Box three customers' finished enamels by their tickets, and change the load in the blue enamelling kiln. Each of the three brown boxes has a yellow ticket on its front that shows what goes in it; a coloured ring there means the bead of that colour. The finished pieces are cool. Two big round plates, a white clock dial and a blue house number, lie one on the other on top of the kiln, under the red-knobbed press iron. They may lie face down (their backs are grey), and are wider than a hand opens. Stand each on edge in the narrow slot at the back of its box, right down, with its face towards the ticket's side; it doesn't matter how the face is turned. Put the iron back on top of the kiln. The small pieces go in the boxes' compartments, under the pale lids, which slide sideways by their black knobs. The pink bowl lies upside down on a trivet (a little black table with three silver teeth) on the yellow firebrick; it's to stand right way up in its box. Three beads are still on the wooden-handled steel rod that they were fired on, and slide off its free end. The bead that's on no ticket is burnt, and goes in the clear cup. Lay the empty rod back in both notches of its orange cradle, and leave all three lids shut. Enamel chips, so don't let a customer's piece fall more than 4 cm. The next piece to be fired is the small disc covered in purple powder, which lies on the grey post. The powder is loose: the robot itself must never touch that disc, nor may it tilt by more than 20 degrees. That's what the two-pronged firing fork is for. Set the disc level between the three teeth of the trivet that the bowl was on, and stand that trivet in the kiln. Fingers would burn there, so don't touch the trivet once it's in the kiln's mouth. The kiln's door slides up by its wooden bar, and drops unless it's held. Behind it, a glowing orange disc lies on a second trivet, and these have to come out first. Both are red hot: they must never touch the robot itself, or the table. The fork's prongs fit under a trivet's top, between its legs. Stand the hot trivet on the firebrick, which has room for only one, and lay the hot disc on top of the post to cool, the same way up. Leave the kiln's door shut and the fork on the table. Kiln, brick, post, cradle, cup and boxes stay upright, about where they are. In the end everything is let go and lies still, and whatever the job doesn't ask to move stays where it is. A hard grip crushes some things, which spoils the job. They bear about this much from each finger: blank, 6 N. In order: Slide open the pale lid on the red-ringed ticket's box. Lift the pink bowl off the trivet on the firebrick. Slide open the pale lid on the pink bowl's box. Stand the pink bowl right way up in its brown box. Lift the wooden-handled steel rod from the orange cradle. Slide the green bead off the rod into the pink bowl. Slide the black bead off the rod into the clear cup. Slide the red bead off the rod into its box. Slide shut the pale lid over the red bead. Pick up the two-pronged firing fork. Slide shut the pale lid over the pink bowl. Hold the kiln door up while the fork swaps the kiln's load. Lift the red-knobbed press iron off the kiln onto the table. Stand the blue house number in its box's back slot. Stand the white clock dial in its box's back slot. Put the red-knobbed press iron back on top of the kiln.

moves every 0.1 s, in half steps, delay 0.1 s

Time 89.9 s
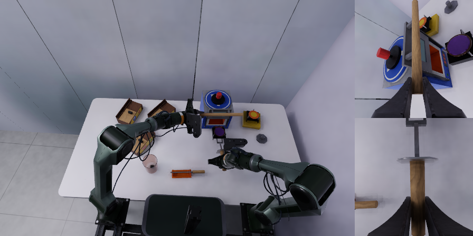C555 R555723342501596528600499499018 L532698395576546546500570429015

R491494509
R491494509
R491494509
R493494508
R494496506
R496498504
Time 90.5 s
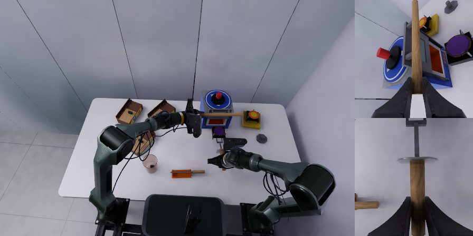C555 R555723342501596528600499499018 L532698395576546546500570429015

hold
hold
hold
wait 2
R501500514
R502500530498500498490
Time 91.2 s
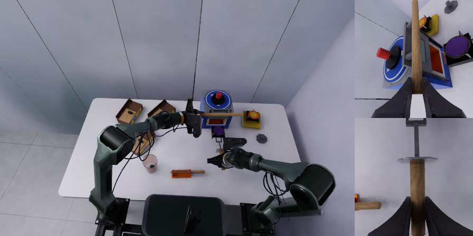C555 R554723343500596529600500500018 L532698395576546546500570429015

R501498544
R501498550
R503500554
R506502558
R504502562
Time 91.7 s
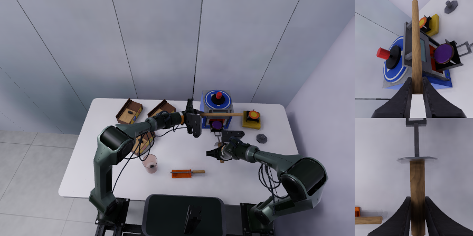C555 R554722352500596529600500501018 L532698395576546546500570429015

R504500564
R504500562
R506500562
R505502550
R505502540
